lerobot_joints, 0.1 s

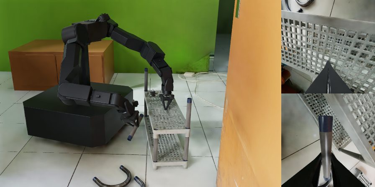R joints -17 39 24 -80 -2 58 25, 406 -261 227, 31 39 -87, 95 -21 25, 23. L joints 65 0 -91 45 -29 -55 19, 521 -41 263, 5 -31 -95, -56 78 -28, 0. Camera 946 -1666 972, -32 88 -34, 94 34 0
{"right_j1.pos": -16.6, "right_j2.pos": 38.8, "right_j3.pos": 24.4, "right_j4.pos": -80.4, "right_j5.pos": -1.9, "right_j6.pos": 57.6, "right_j7.pos": 25.1, "right_grip.pos": 23, "left_j1.pos": 65.3, "left_j2.pos": -0.2, "left_j3.pos": -90.9, "left_j4.pos": 45.2, "left_j5.pos": -28.6, "left_j6.pos": -55.1, "left_j7.pos": 19.4, "left_grip.pos": 0}

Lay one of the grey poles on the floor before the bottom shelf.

{"right_j1.pos": -20.8, "right_j2.pos": 34.6, "right_j3.pos": 30.7, "right_j4.pos": -74.9, "right_j5.pos": 3.9, "right_j6.pos": 60.4, "right_j7.pos": 26.8, "right_grip.pos": 0, "left_j1.pos": 63.9, "left_j2.pos": -0.4, "left_j3.pos": -91.1, "left_j4.pos": 45.4, "left_j5.pos": -28.5, "left_j6.pos": -55.2, "left_j7.pos": 18.8, "left_grip.pos": 0}
